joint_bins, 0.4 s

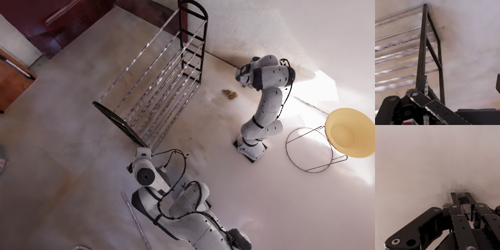R joints -33 23 -12 -136 10 158 19, 342 -670 16, -1 0 -100, 96 26 -1, 14. L joints -1 -62 10 -160 7 126 3, 354 353 404, 48 0 -88, 3 100 2, 88. Camera 46 272 1456, 24 -22 -95, -68 -73 0

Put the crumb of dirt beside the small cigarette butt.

128 128 128 128 128 128 128 116 128 128 128 128 128 128 128 255
